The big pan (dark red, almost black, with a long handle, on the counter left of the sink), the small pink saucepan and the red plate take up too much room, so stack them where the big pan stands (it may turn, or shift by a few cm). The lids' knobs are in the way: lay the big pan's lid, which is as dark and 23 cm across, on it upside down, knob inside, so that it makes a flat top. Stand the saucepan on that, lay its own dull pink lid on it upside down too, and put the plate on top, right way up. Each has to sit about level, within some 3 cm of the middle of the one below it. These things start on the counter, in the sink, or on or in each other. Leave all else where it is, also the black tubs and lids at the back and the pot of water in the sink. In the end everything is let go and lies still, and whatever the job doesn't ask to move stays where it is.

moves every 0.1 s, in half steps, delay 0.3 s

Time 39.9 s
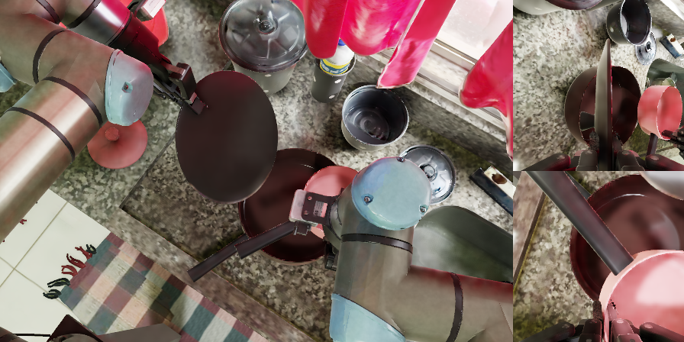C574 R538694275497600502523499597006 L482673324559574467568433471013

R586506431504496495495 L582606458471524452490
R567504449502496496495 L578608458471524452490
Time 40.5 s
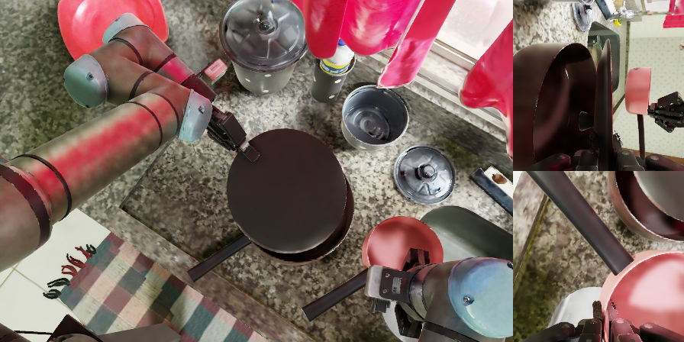C574 R563696255501600505519494598006 L505700312573528437523404484012

hold
hold
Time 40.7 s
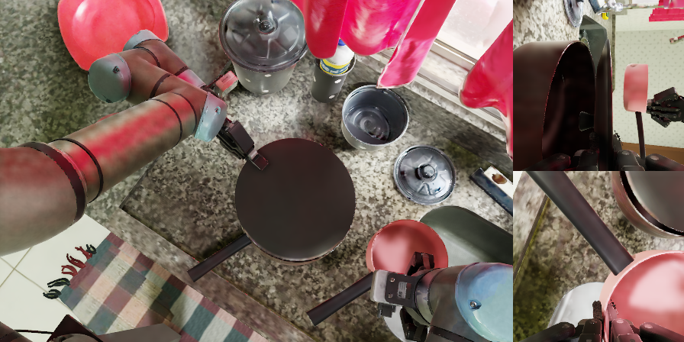C574 R564696254501600505518495598006 L508705311572520434515402487012

hold
hold
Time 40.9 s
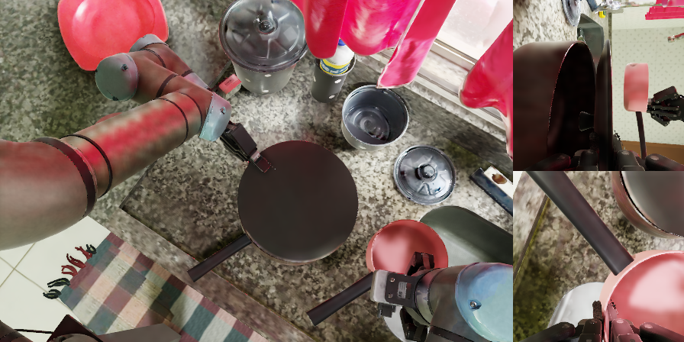C574 R564696254501600505518495598006 L509706310572518433514402488012

hold
hold
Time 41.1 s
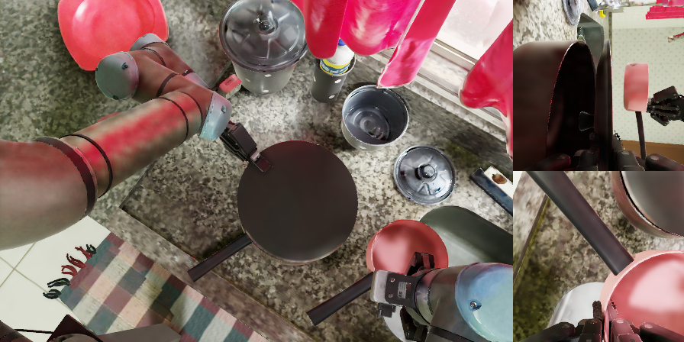C574 R564696254501600506518494598006 L509706310572519433514402488012

hold
L502516499
L506532498
L504528499500500500514
L502512499500500500512
L499500498507500507512
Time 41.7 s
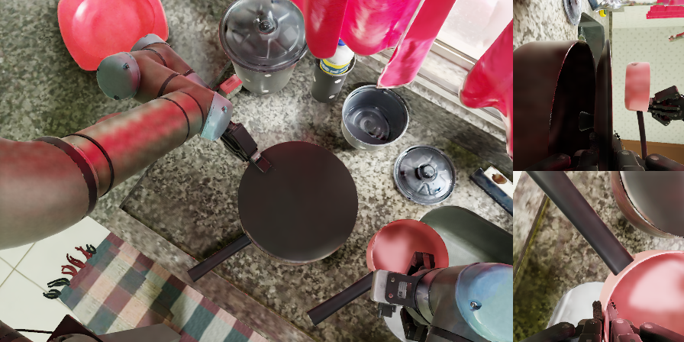C574 R564696254501600506518494598006 L509708310572519433514402488012

L500502500515500516500
L497502499535500539500
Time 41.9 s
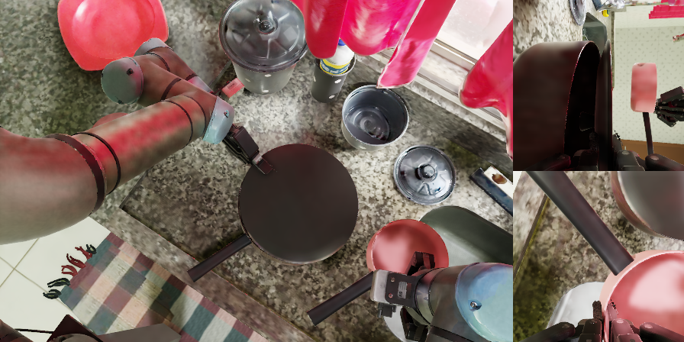C574 R564695254501600506518494598006 L510710310572519433514402488016

L497504499551500555500
L492502505557498561500
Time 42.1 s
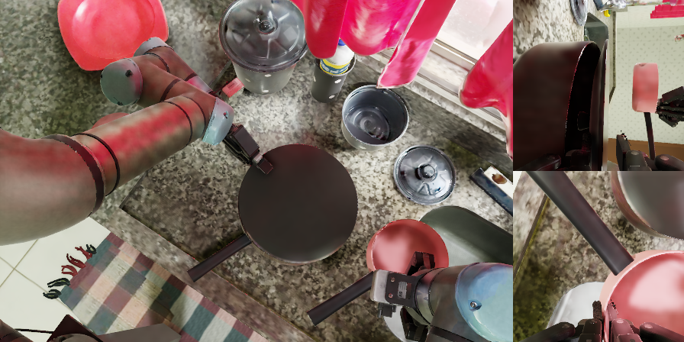C574 R564695254501600506518494598006 L510710310571522433516402485025

L489502509550498554500
L468496528530500531500
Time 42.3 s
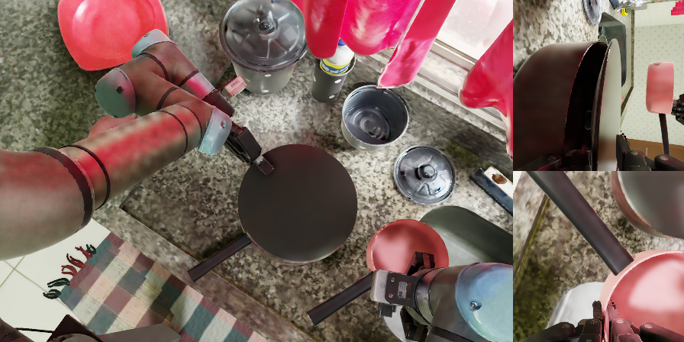C574 R564695254501600506518494598006 L510711310567538437528408474025

L453494541513500513500
L424494548505496508500
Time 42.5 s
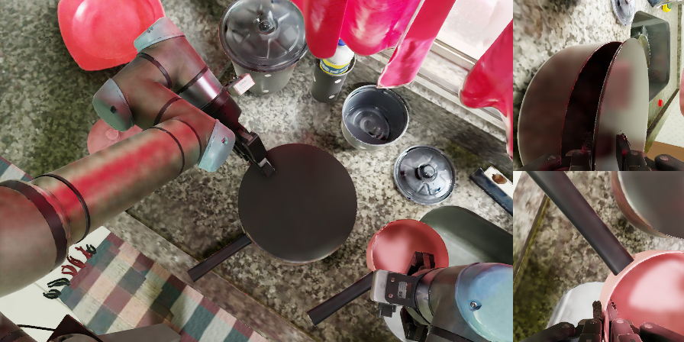C574 R564695254501600506518494598006 L509711311558561446545421459025

L408498539511490517500
L376502533520484530527
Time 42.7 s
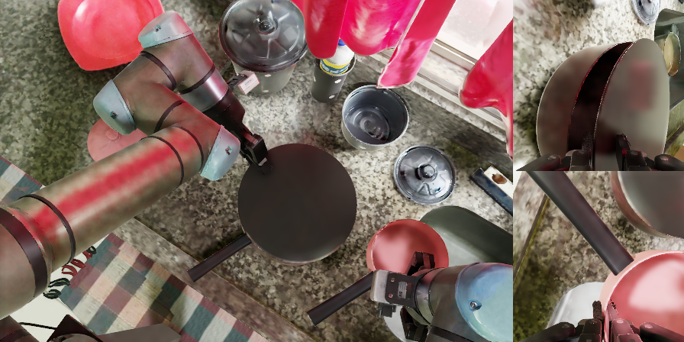C574 R564695254501600506518494598006 L506711313552571452552429452025

L353504532524482537528
L337504535527478542527
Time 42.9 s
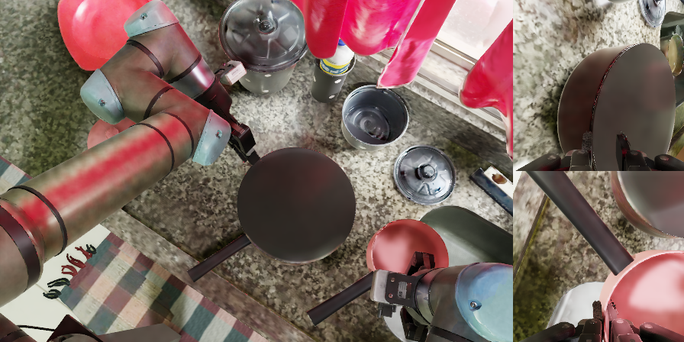C574 R564695254501600506518494598006 L500710318550573454554432451025

L335502536529478543513
L335502536529478543500
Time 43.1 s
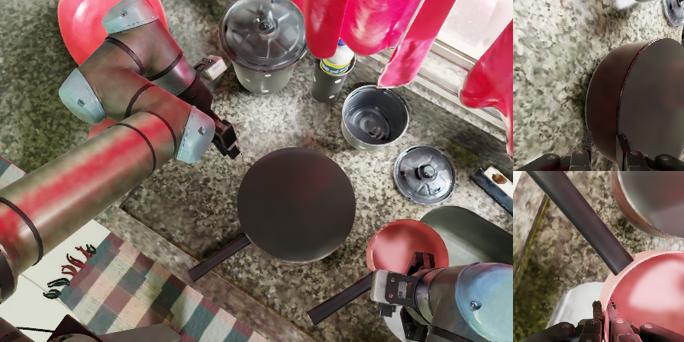C574 R564695254501600506518494598006 L488711320545580461563440450032

L335500536527478542500
L339500536526480540500
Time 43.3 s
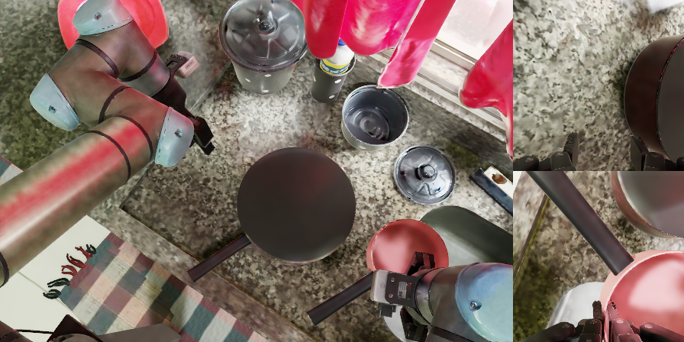C574 R564695254501600506518494598006 L474711324536589471573454450052

L343500538526480540500
L377500531519484533500
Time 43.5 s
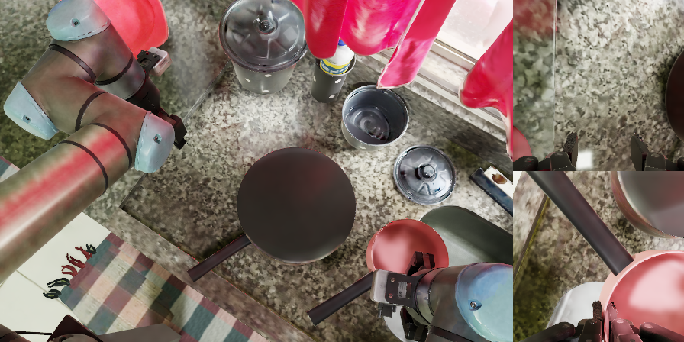C574 R564695254501600506518494598006 L463711326528594479580465451052

L403500523515486523500
L452500510508492512500
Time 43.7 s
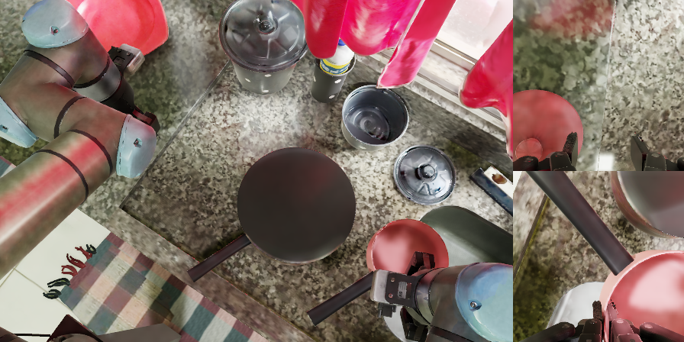C574 R564695254501600506518494598006 L445711331514599491588484455052

L476502504503496505500
hold
